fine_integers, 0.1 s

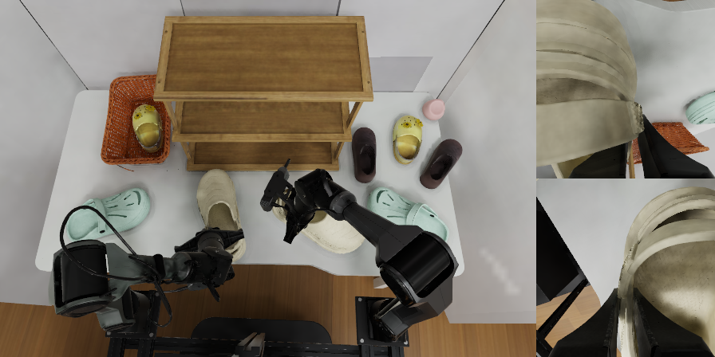R 219 -87 107, -11 8 -99, 91 -39 -13, 10. L 184 140 100, 52 25 -82, -32 94 9, 10. Camera -25 -31 1021, 37 2 -93, 4 -100 -1
21911,-8664,10740,-25216,-16548,761,1036,18406,14003,9988,-3772,25159,2446,967

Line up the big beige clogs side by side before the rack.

20631,-9210,10445,-23414,-19607,1131,0,18490,13735,9692,-3076,25222,2228,0
